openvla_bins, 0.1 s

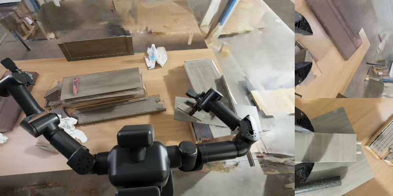R 337 100 1231, -19 41 89, 57 -69 44, 62. L -815 -121 1066, -57 -5 82, 64 -65 41, 55. Camera 1289, -2 -55 -83

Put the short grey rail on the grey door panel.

128 130 130 128 128 128 50 128 128 128 128 128 128 133
